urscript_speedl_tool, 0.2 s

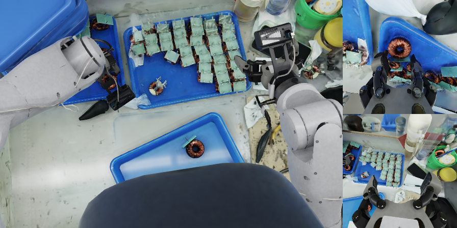R 205 814 299, -23 56 80, 96 -1 28, 121. L -193 1007 303, 4 98 20, -82 14 -55, 53. Camera 1034, 0 98 18, 100 0 0

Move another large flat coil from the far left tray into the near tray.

speedl(in_tool([0.000, 0.000, 0.000, 0.00, 0.00, 0.00]), a=5) # right
rq_move(0) # right
speedl(in_tool([0.000, 0.000, 0.000, 0.01, -0.01, 0.00]), a=5) # left
rq_move(228) # left
